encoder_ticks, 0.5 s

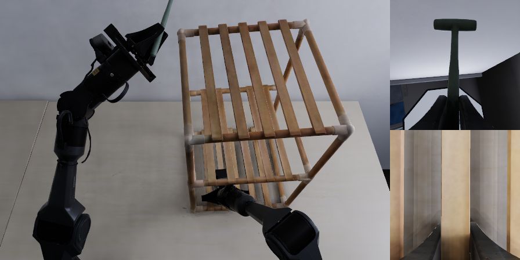R joints 41 116 -60 -26 25 54, 327 -77 14, 34 3 -94, 16 -99 3, 20. L joints -8 103 -131 -79 38 -33, 431 100 659, 63 -70 33, -18 28 94, 12. Camera -33 -13 1056, 52 5 -85, 7 -100 -1
2512,3368,1368,1748,2337,2667,20,1958,3224,559,1152,2480,1669,12

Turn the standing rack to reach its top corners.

2473,3357,1305,1894,2318,2330,0,1971,3189,567,1181,2461,1629,0
